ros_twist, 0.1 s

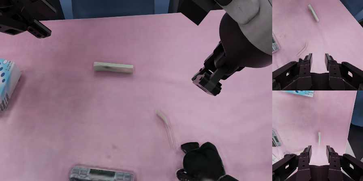R 332 -88 154, 4 50 -86, -100 9 0, 33. L 429 160 156, -18 -18 -97, -80 60 4, 29. Camera 649 48 542, -44 2 -90, 2 100 1

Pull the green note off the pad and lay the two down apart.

right_twist: {linear: {x: 0.013, y: 0.146, z: -0.158}, angular: {x: 0.35, y: -0.05, z: -0.04}}
right_gripper: {position: 0.033}
left_twist: {linear: {x: 0.069, y: -0.080, z: -0.174}, angular: {x: -0.15, y: 0.11, z: -0.40}}
left_gripper: {position: 0.029}
